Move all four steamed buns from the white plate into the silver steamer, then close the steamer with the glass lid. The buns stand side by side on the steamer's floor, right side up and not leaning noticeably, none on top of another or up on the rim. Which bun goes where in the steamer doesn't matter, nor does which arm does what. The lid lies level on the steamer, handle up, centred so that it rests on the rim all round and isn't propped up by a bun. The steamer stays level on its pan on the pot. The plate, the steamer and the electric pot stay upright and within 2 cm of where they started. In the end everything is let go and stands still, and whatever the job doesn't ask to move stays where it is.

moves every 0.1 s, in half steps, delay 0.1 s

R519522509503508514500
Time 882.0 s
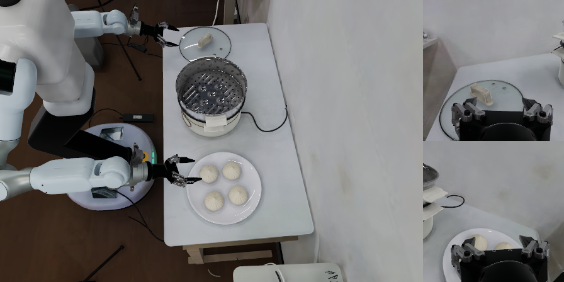C563 R492752346592535518530468410090e338720325 L465769528594535503495521402090e307729505

R539544521508514529500
R552532531510514527500
R554526528508514525500
R544520525507510518500e585478459
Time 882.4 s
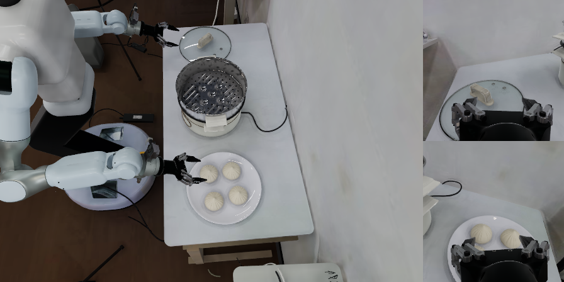C563 R498762349584553511526478406090e348723325 L465769528594535503495521402090e307729505

R537512518505508512500e577434421
R528524504499506520500
R534526508501508522500
R542526509500510524500
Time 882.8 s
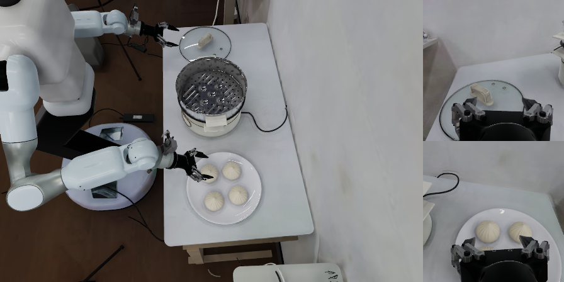C563 R504769354575566508521489403090e368713315 L465769528594535503495521402090e307729505

R545528511500510524500e622426468
R552524507500512524500
R554526508502514526500
R553522514504514524500
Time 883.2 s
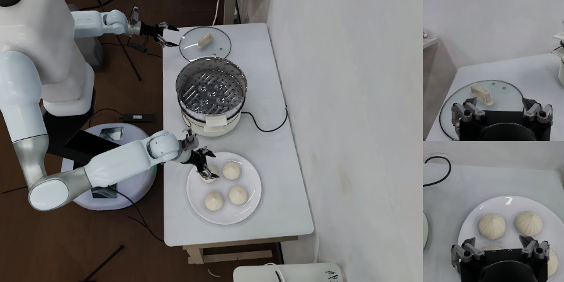C563 R511778358560580505513496401090e390702311 L465769528594535503495521402090e307729505

R553520516505512520500
R535508510501506510500
R518496503e526482506
R504496502e508488499
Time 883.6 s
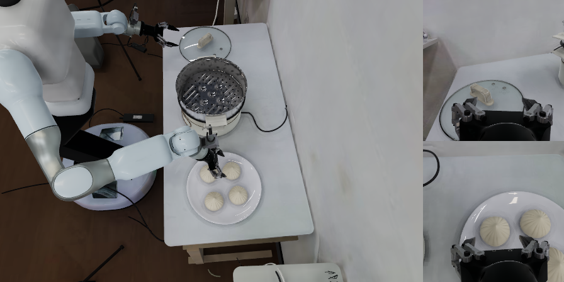C563 R517781360552585503508499400090e404696314 L465769528594535503495521402090e307729505

R502496496
R502496494
R502498496
hold
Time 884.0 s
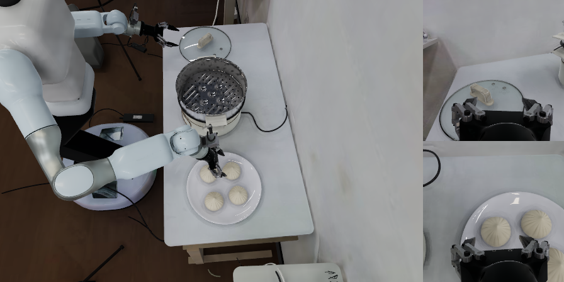C563 R517780360552585503508499400090e406695315 L465769528594535503495521402090e307729505

hold
R514524499
R526550500
R527562510
R525558516e538500527
R521544513e537488520
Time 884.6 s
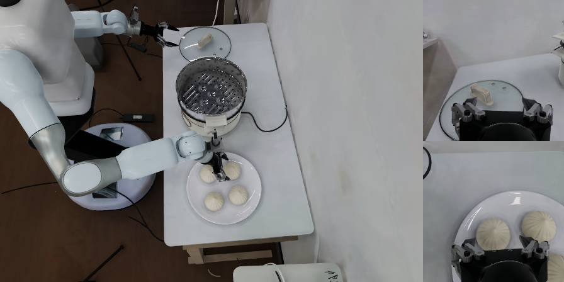C563 R522791360553585503507499400090e409697319 L465769528594535503495521402090e307729505

R518530507
R512514507500498500460
R503508510500498500460
R502502506500498500462e512480499
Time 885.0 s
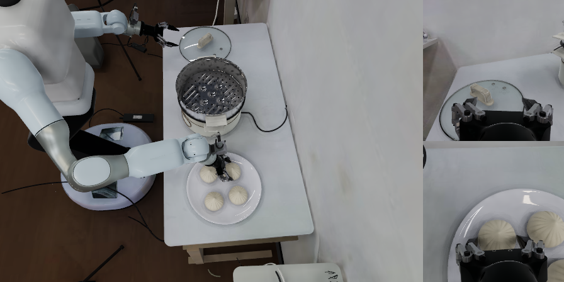C563 R525795360553585502507498400071e414696321 L465769528594535503495521402090e307729505

R500502506502498500470e516474497
R498472504500498500471
R498442500500500500471
R504426504
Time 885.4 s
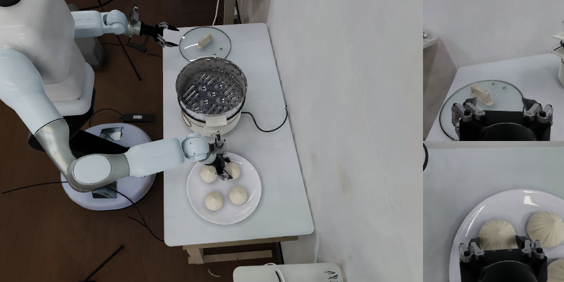C563 R524790361552585503508498400071e414692319 L465769528594535503495521402090e307729505

R506428500
R502460502e507464488
R502484502e508474495
hold
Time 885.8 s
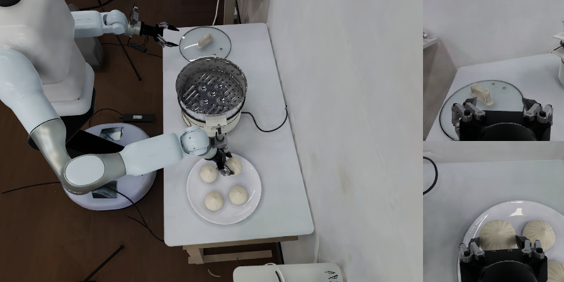C563 R525781360553585503508499400071e414687317 L465769528594535503495521402090e307729505

hold
R498500504
R498500504
hold
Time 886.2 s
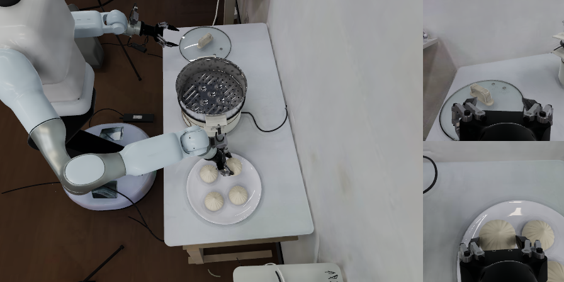C563 R525781360553585503508499400071e414686317 L465769528594535503495521402090e307729505

hold
hold
hold
R499472508500498500490
R497444514500496500490
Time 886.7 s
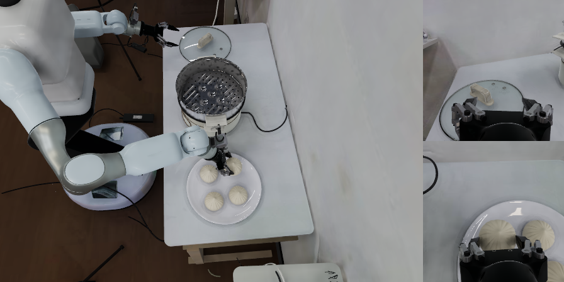C563 R524780361552585504509499400071e414684316 L465769528594535503495521402090e307729505

R501414518500490500490
R499400520500486500490e501440482
R500386532500486496490e511404483
R495380542498482496490
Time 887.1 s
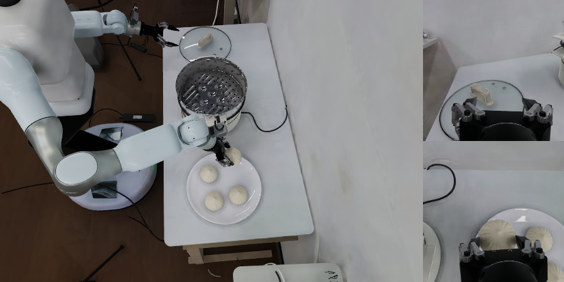C563 R522762367551586509517500401071e415674314 L465769528594535503495521402090e307729505

R492382562496480498490
R489392575498480498490e523390514
R486412597498478496490
R483426609498478496490
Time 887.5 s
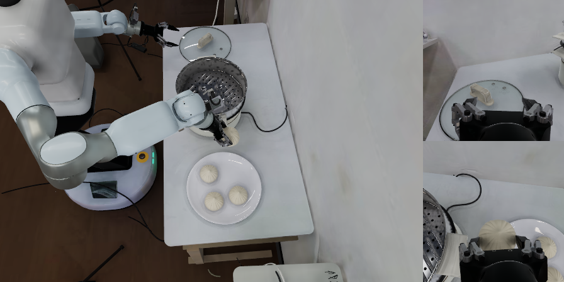C563 R520744379550585515528500404071e418657314 L465769528594535503495521402090e307729505

R472456624498478500490e539454541
R472470628498478500490e547460549
R471486632498478498490
R471494630498478498490
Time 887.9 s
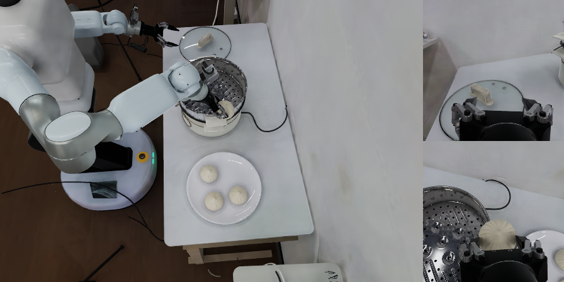C563 R514735406548585522543499410071e426648323 L465769528594535503495521402090e307729505

R465502634498478500490
R467504636498478500490e553476576
R465514636500478502490e553476584
R469518632498478500490
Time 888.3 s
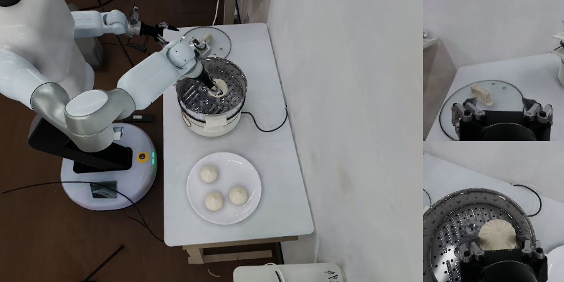C563 R508736429545585528554500416071e435646334 L465769528594535503495521402090e307729505

R472538616498486500490
R471558608498492500490
R477576573e533520572
R483584547e524524558
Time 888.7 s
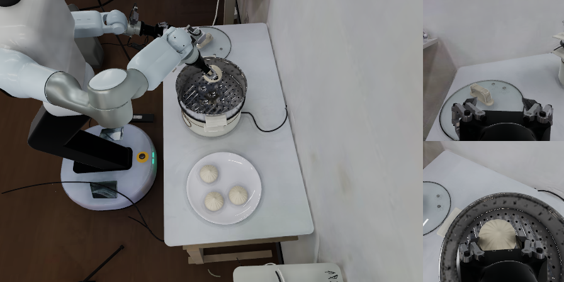C563 R503745452543585532561499421071e444648350 L465769528594535503495521402090e307729505

R493578516
R493568508
R498548502
R496536502
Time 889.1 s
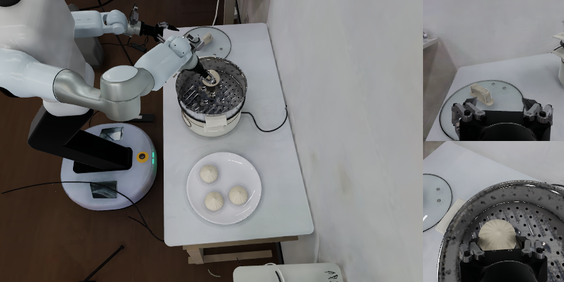C563 R502757454542585531561498421071e446651356 L465769528594535503495521402090e307729505

R500518502500500500520e503494514
R498510502500500500520e503486514
R500502500498500500517
R500500502500500500505
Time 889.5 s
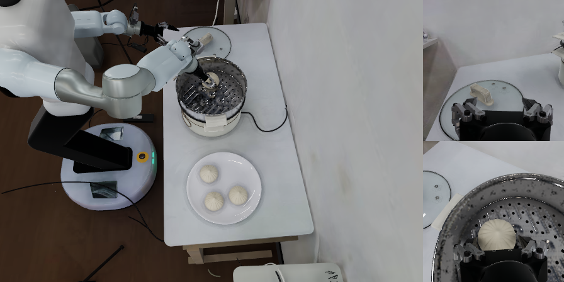C563 R502760454542585531561499421089e447651358 L465769528594535503495521402090e307729505

hold
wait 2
R500470498
R500438496
R500412464
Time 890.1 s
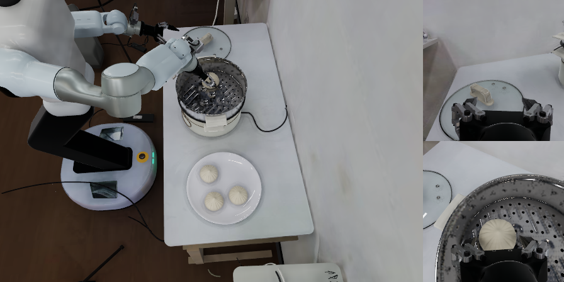C563 R501755454542585531561499421090e445648354 L465769528594535503495521402090e307729505

R498406432
R497428392500508498500
R494448373500514498500
R489476355500524502500e435478397
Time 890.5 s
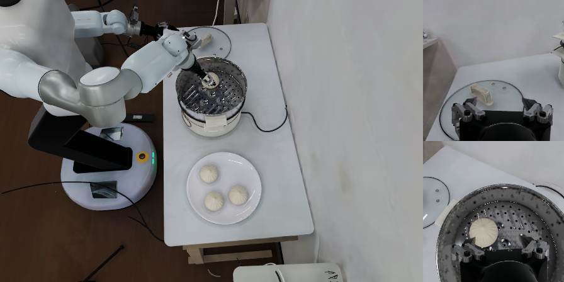C563 R500742440543585530559498420090e439640343 L465769528594535503495521402090e307729505

R490486353502530500500
R488494353500532500500
R483498355500532500500
R485498357502530500500
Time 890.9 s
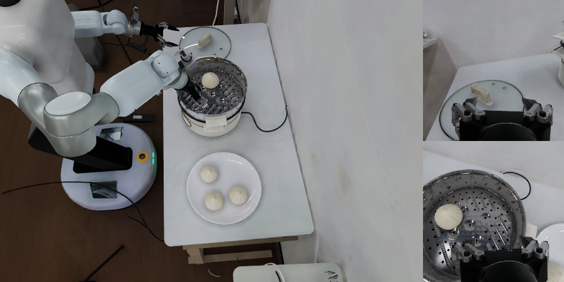C563 R498739411548585521543498410090e425639324 L465769528594535503495521402090e307729505

R485500357502530500500
R487514357500532500500
R485528361500532500500
R484554371502532500500e431550449
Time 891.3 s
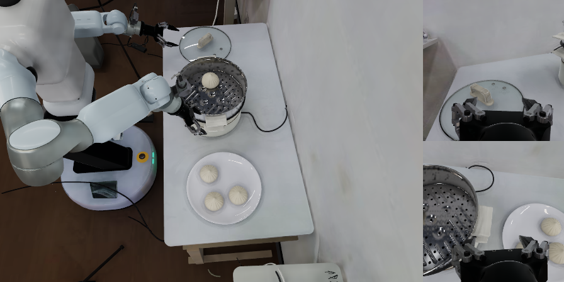C563 R495742380552585509520498402090e409644309 L465769528594535503495521402090e307729505

R484576383502532500500e444552462
R480608406502532504500
R485626429500530504500
R485624457498524504500
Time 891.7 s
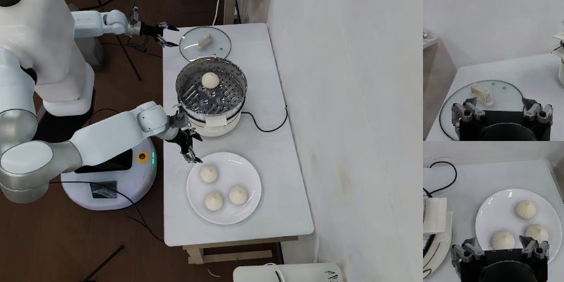C563 R494760361554584498497500400090e403652305 L465769528594535503495521402090e307729505

R485614481498520504500e543546521
R488590495500512504500e535544518
R488574501500504504500
R496538502
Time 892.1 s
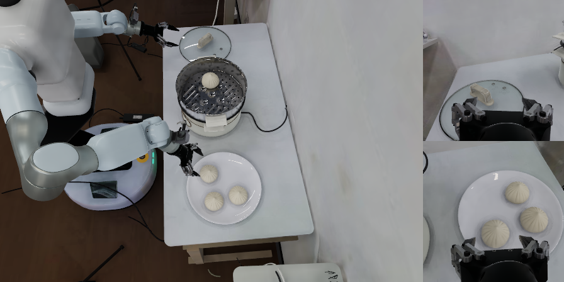C563 R493777358553585492487499401090e409658307 L465769528594535503495521402090e307729505

R496514502
hold
hold
R514528499
R528554496
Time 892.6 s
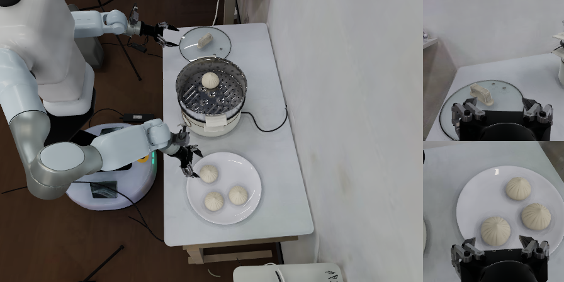C563 R493780359552585492487499401090e411660309 L465769528594535503495521402090e307729505

R528564496
R526562500
R520548501
R516536501e515528515
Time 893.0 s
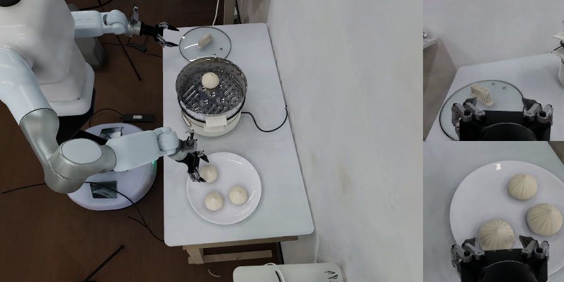C563 R499793358552585492488498401090e418665314 L465769528594535503495521402090e307729505

R508520501500500502460e504520506
R500510500500500502460
R500502502500500500462
R498504502500500500474
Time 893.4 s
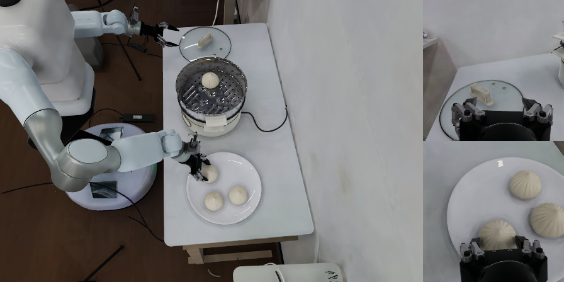C563 R500795358552585492488498401068e419667315 L465769528594535503495521402090e307729505

R498474502500500500474
R498444502500500500474
R504426500
R506426496
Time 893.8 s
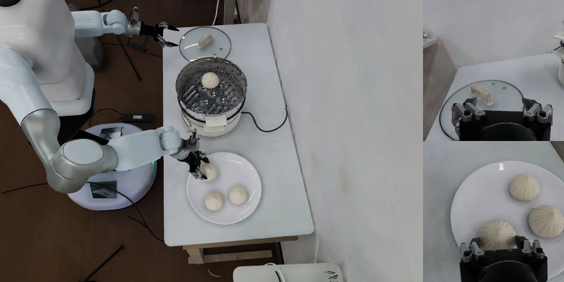C563 R500787358551585492488498401068e417665313 L465769528594535503495521402090e307729505

R504456496
R504482498e487502491
Re492508495
hold
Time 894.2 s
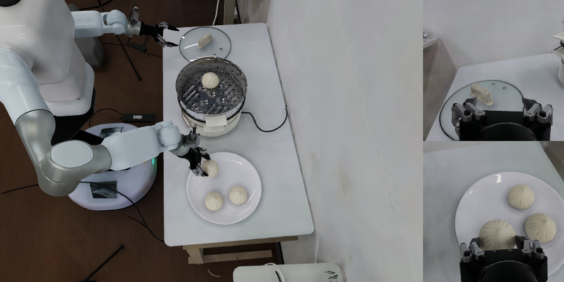C563 R501781358552585492488498401068e414662311 L465769528594535503495521402090e307729505

hold
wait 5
R503472510
R505446522
R514416537502496498490
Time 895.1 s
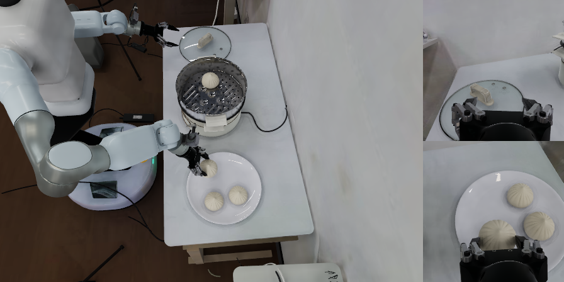C563 R500777359551586492487498401068e413661310 L465769528594535503495521402090e307729505

R515406543
R519390547502496496490
R519380553502492498490e492486495
R520380565502492496490e506490504
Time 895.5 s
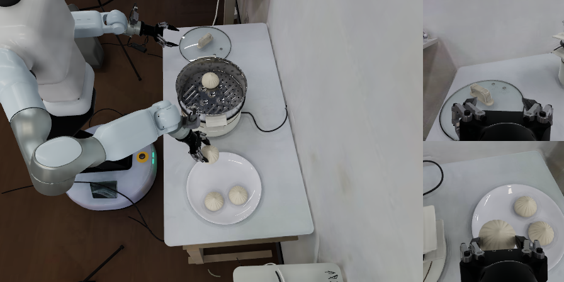C563 R501757368551586494492497400068e413656311 L465769528594535503495521402090e307729505

R521388576502494496490
R522410600500492498490
R530420616502492496490
R528450630502490498490
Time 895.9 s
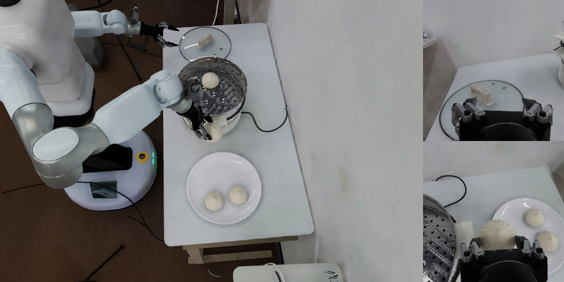C563 R505739385551586496495499400068e420653316 L465769528594535503495521402090e307729505

R529470632500492498490e579510577
R527492638500492498490e580526587
R521512644502490500490
R516538625500492502490
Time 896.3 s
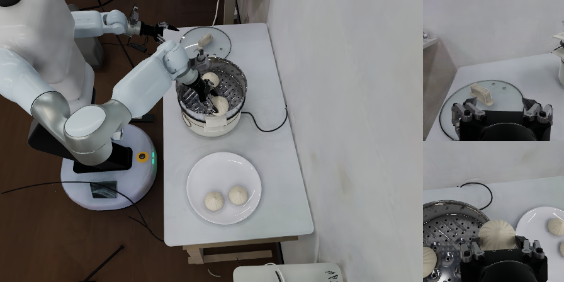C563 R510735407553585498499499400068e432654329 L465769528594535503495521402090e307729505

R517556611
R508578567
R498588534e514558529
R496582506e503556510
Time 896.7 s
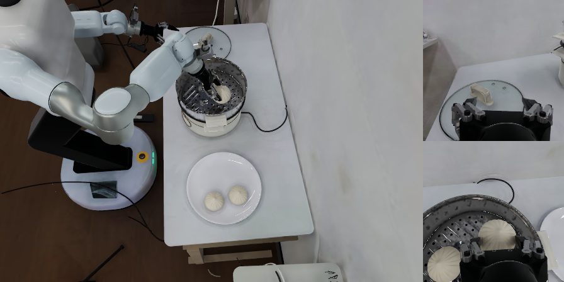C563 R513749424553585499502498400068e442661344 L465769528594535503495521402090e307729505

R496570506
R498548504
R498536502
R500518504500498500523
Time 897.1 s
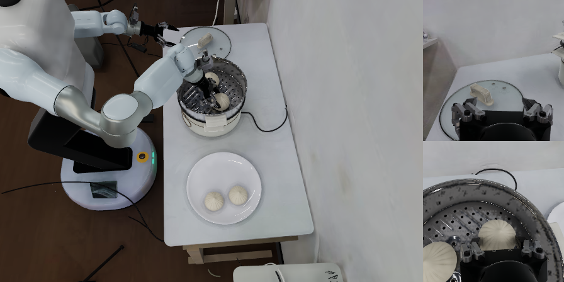C563 R513759424552585500502498400068e442668345 L465769528594535503495521402090e307729505

R500508504500498500523
R500502504500500500519
R500502502500500500505
hold
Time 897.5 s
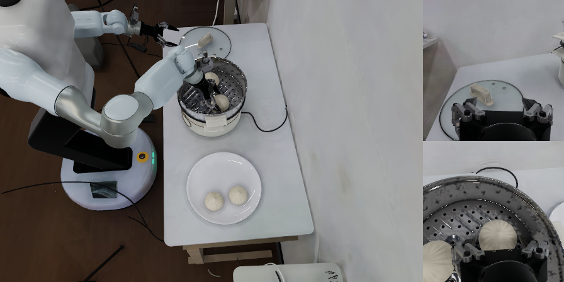C563 R513760424553585500503498400090e442668345 L465769528594535503495521402090e307729505

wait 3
R500470502
R500440502
R506402498
R507384492
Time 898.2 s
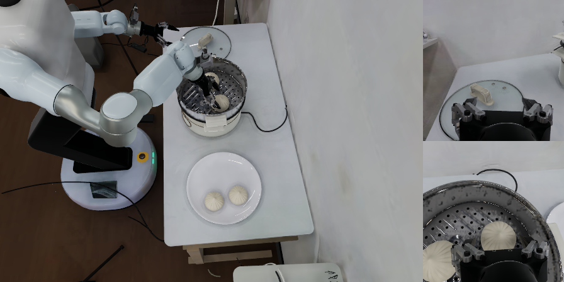C563 R512753425552586500503498400090e441665344 L465769528594535503495521402090e307729505

R513394449e473466448
R516414409e457474423
R517454369502506498500
R517474363502508498500
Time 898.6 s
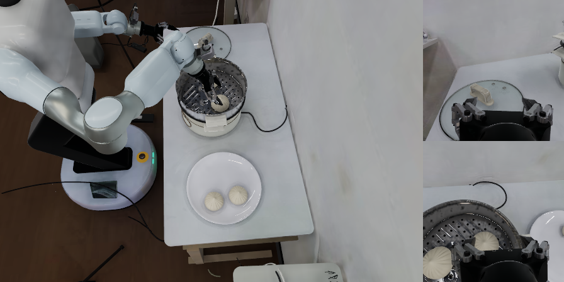C563 R513736414552585500504498400090e436659334 L465769528594535503495521402090e307729505

R515502357500508500500
R515518361500506500500
R511542362500506500500
R511558364500508500500
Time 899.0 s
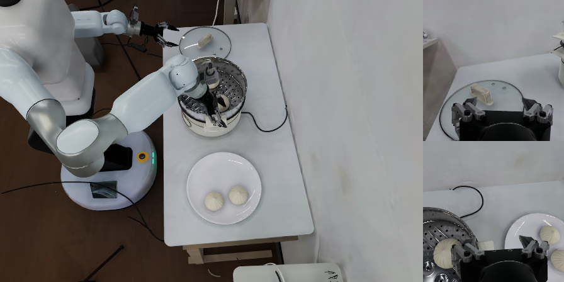C563 R517737388553585500502499400090e424659320 L465769528594535503495521402090e307729505

R507574370498508502500
R504580378498508502500
R501588386500506502500
R503594390500506502500
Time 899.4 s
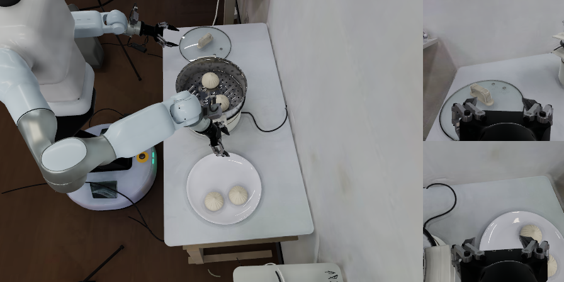C563 R520753363554584499498500400090e415663312 L465769528594535503495521402090e307729505

R501598392498506504500
R501596398498506504500
R502584410498506502500
R501576420
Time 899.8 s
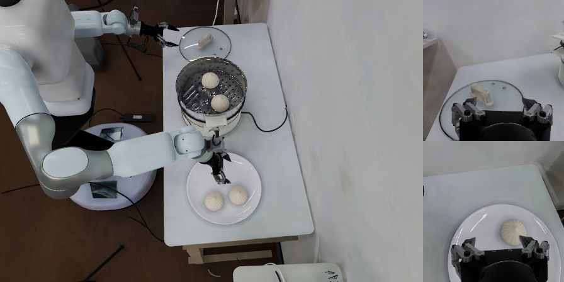C563 R521769346553585497496499400090e412667310 L465769528594535503495521402090e307729505

R500558440
R499546454
R501522480
R499508492
